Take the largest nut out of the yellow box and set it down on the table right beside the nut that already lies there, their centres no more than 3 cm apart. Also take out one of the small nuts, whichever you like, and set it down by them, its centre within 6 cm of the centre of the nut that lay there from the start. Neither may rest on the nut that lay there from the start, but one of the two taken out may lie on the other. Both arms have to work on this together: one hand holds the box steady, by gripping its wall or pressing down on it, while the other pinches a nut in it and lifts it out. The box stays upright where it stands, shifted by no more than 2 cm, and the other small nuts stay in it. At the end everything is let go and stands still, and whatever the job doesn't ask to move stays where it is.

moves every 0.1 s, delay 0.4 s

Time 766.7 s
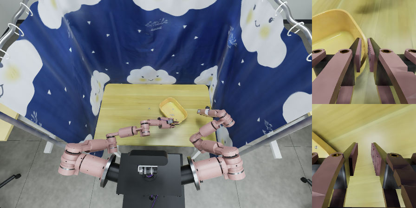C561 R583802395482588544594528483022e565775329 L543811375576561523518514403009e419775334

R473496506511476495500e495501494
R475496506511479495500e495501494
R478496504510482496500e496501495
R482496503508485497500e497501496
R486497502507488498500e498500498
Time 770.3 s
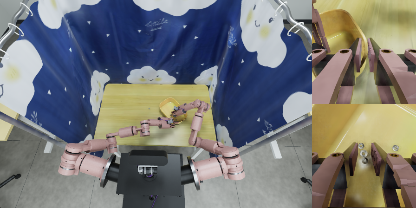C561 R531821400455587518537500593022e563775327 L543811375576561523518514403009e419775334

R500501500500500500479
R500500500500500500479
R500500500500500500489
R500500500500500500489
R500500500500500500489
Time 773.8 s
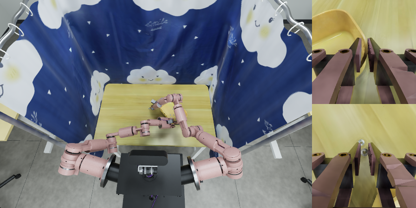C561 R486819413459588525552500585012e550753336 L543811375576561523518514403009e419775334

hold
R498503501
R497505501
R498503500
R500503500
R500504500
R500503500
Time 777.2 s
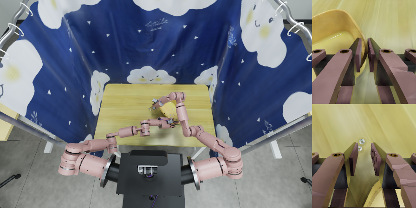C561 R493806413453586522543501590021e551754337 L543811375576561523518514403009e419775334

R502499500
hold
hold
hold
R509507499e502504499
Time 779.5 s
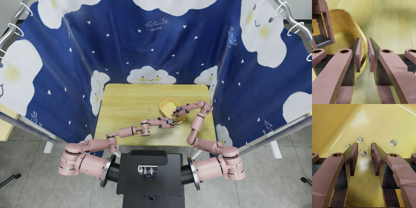C561 R534820400451585517534501594021e560773328 L543811375576561523518514403009e419775334

R500502499
R500501499500500499479
R500500500500500499479e504503500
R499500500500500500491e505503500
R500501500500500500491
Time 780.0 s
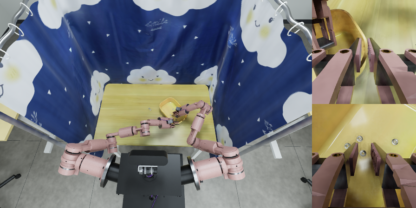C561 R534822400451585517534501594021e560773327 L543811375576561523518514403009e419775334

R500500500500500500491
R500497500
R500495500
R500492501
R500490500
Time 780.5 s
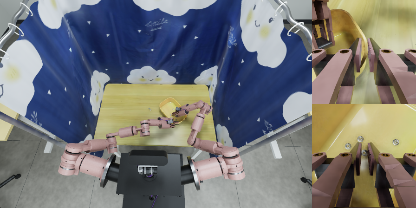C561 R534822400451586517534500594010e561774327 L543811375576561523518514403009e419775334

R500495500
hold
hold
hold
R490493504500500501491e498496503
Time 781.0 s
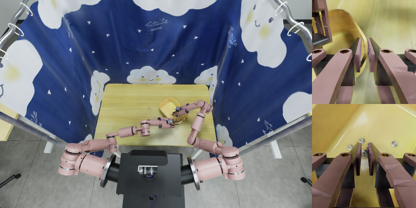C561 R534819399451586517534500594010e561772328 L543811375576561523518514403009e419775334

R467477513500499503491e492484511
R446460519501498503491e486472518
R437451518502498503491e484465518
R444454512e485467515
R465470505e491477510
R487488502e497490504
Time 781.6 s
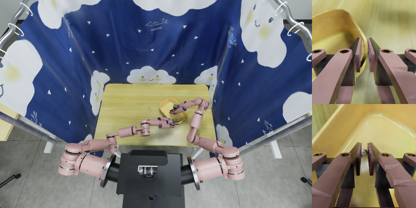C561 R522810405449584517533502594010e558767332 L543811375576561523518514403009e419775334

R498498500
hold
hold
hold
R496503501e500499500
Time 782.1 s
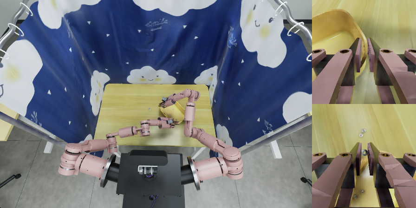C561 R505796409447583518532500595010e553756337 L543811375576561523518514403009e419775334

R485510502500499499491e498498500
R473518501e497496499
R464527498499498499491e495496498
R460532495499498498491e495494499
R461533491499498498491e495495498
R467532489e495496498
R475526489500499498491e496497498
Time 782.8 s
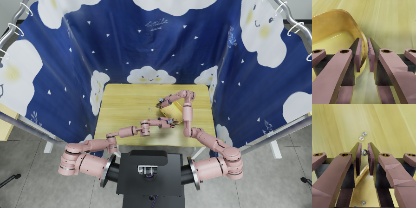C561 R495804410448584517531500595010e552756336 L543811375576561523518514403009e419775334

R485517491e498497500
R495506496e499498500
hold
hold
hold
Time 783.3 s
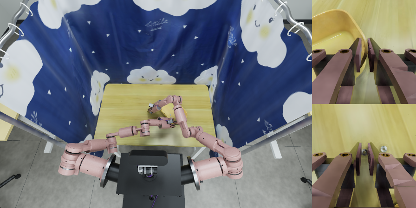C561 R479819405450586515529500596010e550754335 L543811375576561523518514403009e419775334

hold
R500502501
R500504501
R500503501
R500503500
R500503500
R500503500
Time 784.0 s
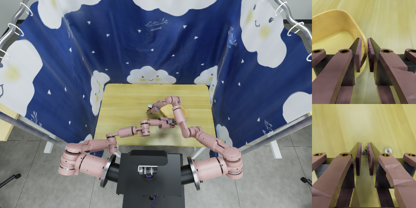C561 R478820405450585515529500596010e550754335 L543811375576561523518514403009e419775334

R500502500
R500502500
R500503500e505500504
R500503500e506500504
R501502501
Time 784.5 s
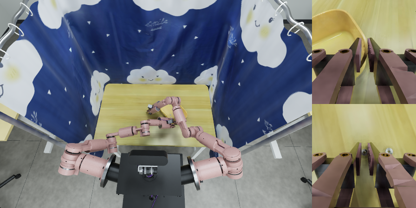C561 R478821405450585515529500596010e550754336 L543811375576561523518514403009e419775334

R501502500
R501501500499500500515 L500500500500500500523
R500500500499500500515 L500500500500500500523
R500500500500500500512 L500500500500500500519
hold
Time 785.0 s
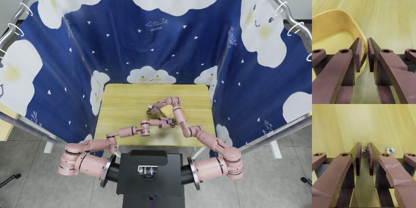C561 R478822405450585515529500596010e552754336 L543811375576561523518514403009e419775334

hold
hold
hold
R500496500 L497498499
R500492500 L494495498
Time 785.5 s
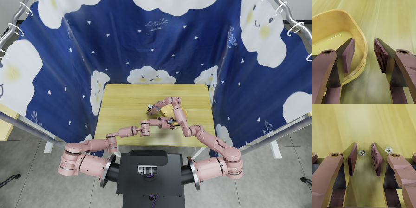C561 R478822405450586515529500596023e552754337 L543811375576561523518514403030e419775334

R500495500 L496497499
hold
hold
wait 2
R501494500 L496496499
R502488500 L491493497
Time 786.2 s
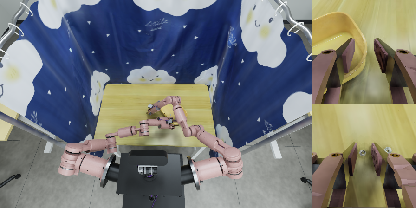C561 R479820406450585515529500596023e552754337 L542809374576561523518514403030e418776334

R502489500 L492494498
R502489500 L492494498
R502488500 L490492497
R502487500 L490492496e498505494
R502490500 L493494498e501505493
R502490500 L493495498
R502487499 L491493497
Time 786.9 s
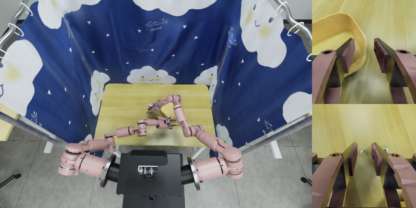C561 R480814405450586514529501596023e552753337 L537805373576561523518514403030e415777334

R502489500 L492494497
R501495500e504501503 L496497499
Re504501503
hold
hold
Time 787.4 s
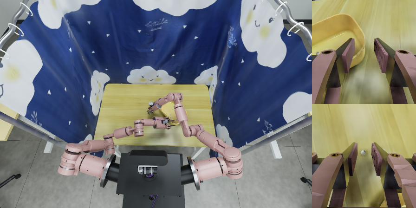C561 R481808405450585514529501596023e551753337 L533802371576561522517514403030e414779333

hold
hold
hold
hold
hold
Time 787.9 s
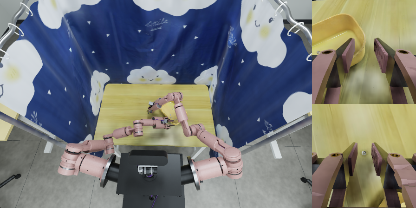C561 R481808404450585514529501596023e552753337 L532802371576561522517514403030e413779333

hold
hold
hold
hold
hold
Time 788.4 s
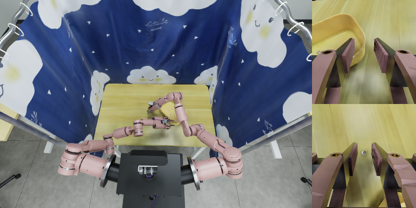C561 R481808404450585514529501596023e552753337 L532802371576561522517514403030e413779333

hold
hold
hold
hold
hold
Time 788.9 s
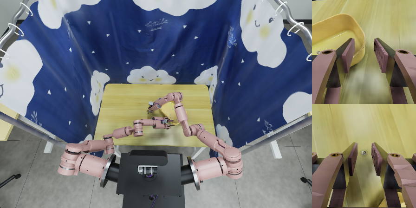C561 R481808404450585514529501596023e552753337 L532802371576561522517514403030e413779333

done
